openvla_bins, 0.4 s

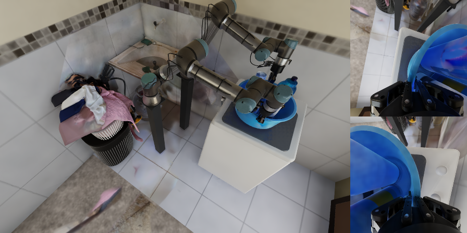R 682 -225 1201, -9 75 65, 39 -57 72, 7. L 519 10 1016, 11 38 92, 39 -87 31, 9. Camera 1001, 0 -61 -79

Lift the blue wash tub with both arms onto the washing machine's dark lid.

131 129 129 128 128 128 1 131 128 130 128 128 128 1
